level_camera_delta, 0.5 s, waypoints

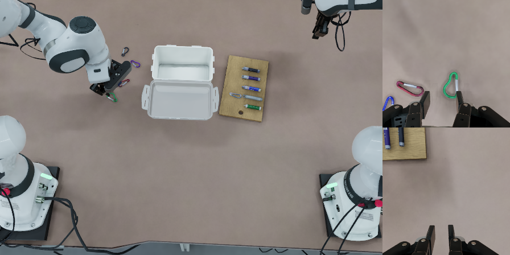R 457 964 804, 0 100 0, 20 0 98, 23. L -294 1087 643, 1 100 0, -57 1 -82, 43. Camera 1123, 1 91 41, 100 -1 0

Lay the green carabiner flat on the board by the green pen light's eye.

R500500500500500500501 L493516491500500501500
